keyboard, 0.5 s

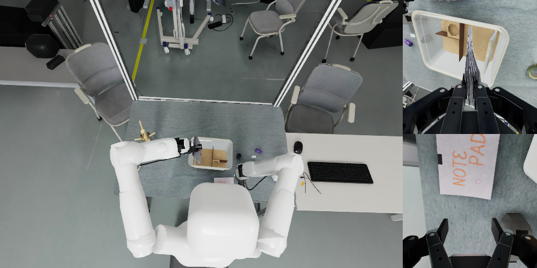R 264 1227 344, 11 99 2, -7 -2 100, 70. L -9 1042 465, 34 90 27, -94 35 0, 11. Camera 1291, 2 88 48, 100 -2 0

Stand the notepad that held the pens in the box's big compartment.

R> a5 f13 s4 k1 e1 j4 L> r1 w13 i5 e1 j4 x11
